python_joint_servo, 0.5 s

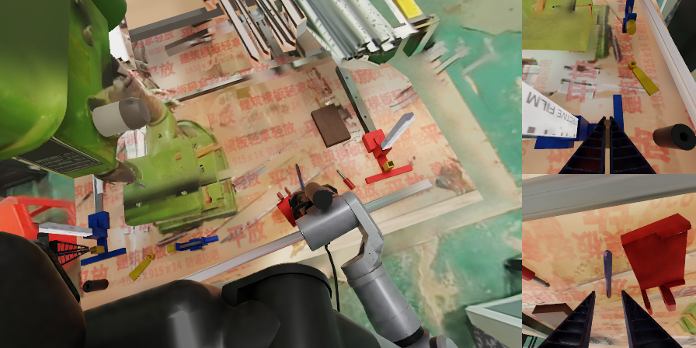R joints 28 -33 -5 -133 -27 68 106, 231 -345 58, 35 -3 -94, 8 100 0, 36. L joints -27 74 -52 -67 -39 -70 34, 279 303 90, -4 -77 -63, -100 5 0, 7. Camera 74 -247 843, 31 1 -95, -31 -94 -11
right.servo_j([0.497, -0.577, -0.081, -2.329, -0.465, 1.186, 1.845])
right.gripper.move(0.036)
left.servo_j([-0.479, 1.283, -0.902, -1.161, -0.673, -1.219, 0.588])
left.gripper.move(0.007)

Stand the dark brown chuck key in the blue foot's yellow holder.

right.servo_j([0.448, -0.556, -0.038, -2.195, -0.449, 1.112, 1.812])
right.gripper.move(0.037)
left.servo_j([-0.479, 1.283, -0.902, -1.158, -0.673, -1.221, 0.591])
left.gripper.move(0.000)
